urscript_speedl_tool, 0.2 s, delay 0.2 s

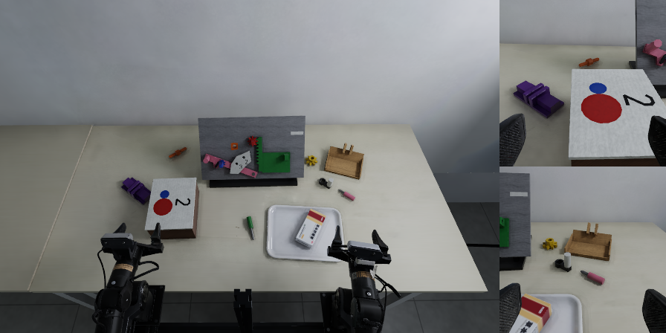R 295 841 337, 14 23 96, 99 -1 -14, 98. L -332 849 357, 1 28 96, 100 -1 -1, 98. Camera 1030, -1 83 56, 100 1 0

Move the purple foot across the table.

speedl(in_tool([0.000, 0.000, 0.000, 0.00, 0.00, 0.00]), a=5) # right
rq_move(0) # right
speedl(in_tool([0.072, -0.021, 0.019, 0.18, -0.63, -0.47]), a=5) # left
rq_move(120) # left
